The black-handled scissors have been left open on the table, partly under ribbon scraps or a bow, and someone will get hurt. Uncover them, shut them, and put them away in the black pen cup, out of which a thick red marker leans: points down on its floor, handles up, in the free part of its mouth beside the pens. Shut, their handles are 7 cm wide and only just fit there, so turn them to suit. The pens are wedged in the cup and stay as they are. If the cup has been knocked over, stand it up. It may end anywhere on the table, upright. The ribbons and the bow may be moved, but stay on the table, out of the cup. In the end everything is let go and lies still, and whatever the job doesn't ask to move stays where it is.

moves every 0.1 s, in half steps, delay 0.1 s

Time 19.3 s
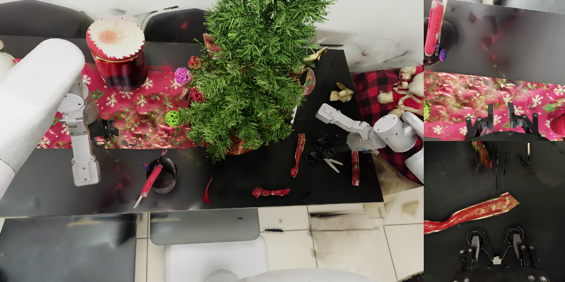C568 R615709328473594518555500584051e668627247 L454670313500600500403500477021e432585241

R503528496
R501526496
R500520498
R500516498
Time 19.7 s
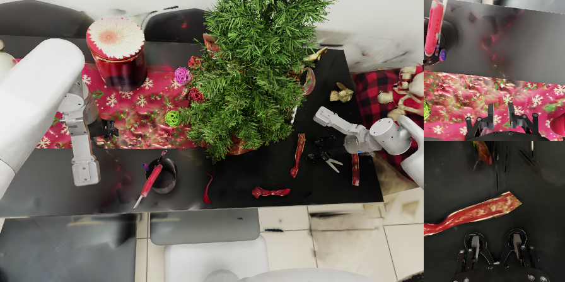C568 R615713328472594518555500584051e667629246 L454670313500600500403500477021e432585241

R500508500
hold
hold
hold
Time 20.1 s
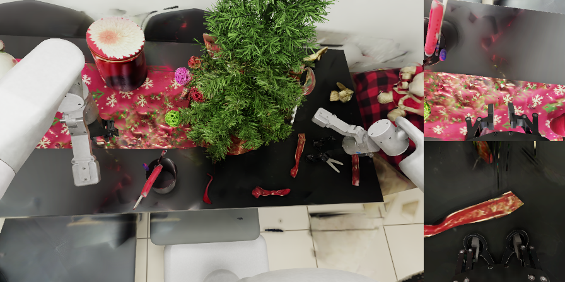C568 R615715328472594518555500584051e667630247 L454670313500600500403500477021e432585241

R502502500500500500460
R502504500500500500460
R502506498498500498460
R500504498498500498479
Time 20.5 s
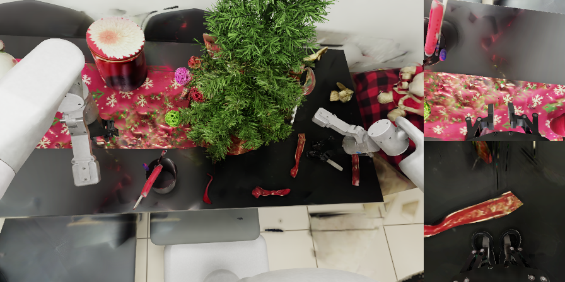C568 R615715328473594518554500584017e667630247 L454670313500600500403500477021e432585241

R500502498500500500484
R500502498500500500485
R500502498500500500485
hold
